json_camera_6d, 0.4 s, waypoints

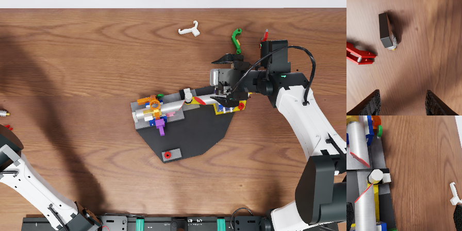R 119 -100 818, -72 -11 69, 3 -99 -13, 94. L -537 -54 839, 0 26 97, 21 -94 25, 43. Camera 908, 0 -32 -95
{"right": {"position": [0.119, -0.100, 0.818], "rotation": [-0.696, 0.077, -0.714, 0.026, -0.991, -0.133], "gripper": 0.094}, "left": {"position": [-0.537, -0.054, 0.839], "rotation": [-0.978, -0.202, 0.056, 0.209, -0.945, 0.252], "gripper": 0.043}}

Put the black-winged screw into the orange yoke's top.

{"right": {"position": [0.124, -0.112, 0.805], "rotation": [-0.707, 0.103, -0.699, 0.038, -0.982, -0.183], "gripper": 0.095}, "left": {"position": [-0.571, -0.036, 0.872], "rotation": [-0.999, -0.035, 0.006, 0.035, -0.951, 0.306], "gripper": 0.044}}
